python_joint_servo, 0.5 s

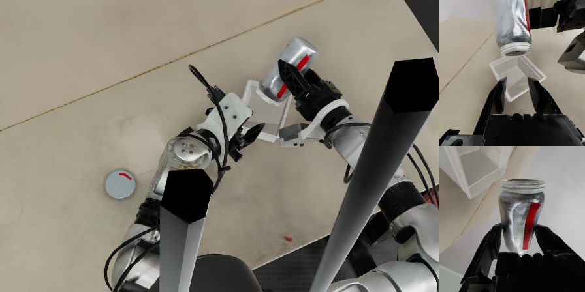R joints -15 -60 14 8 -68 -5 -7, 389 -264 124, 97 21 -15, -1 62 78, 53. L joints -69 -12 -29 59 -8 19 -31, 357 -185 55, 32 -82 -48, -93 -36 -1, 36. Camera -20 19 1078, 32 -12 -94, -36 -93 0
right.servo_j([-0.265, -1.056, 0.250, 0.144, -1.184, -0.082, -0.118])
right.gripper.move(0.053)
left.servo_j([-1.196, -0.202, -0.502, 1.029, -0.137, 0.337, -0.536])
left.gripper.move(0.036)

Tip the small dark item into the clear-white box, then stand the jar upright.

right.servo_j([-0.263, -1.093, 0.338, 0.021, -1.458, 0.053, -0.028])
right.gripper.move(0.012)
left.servo_j([-1.182, -0.199, -0.505, 1.014, -0.136, 0.368, -0.523])
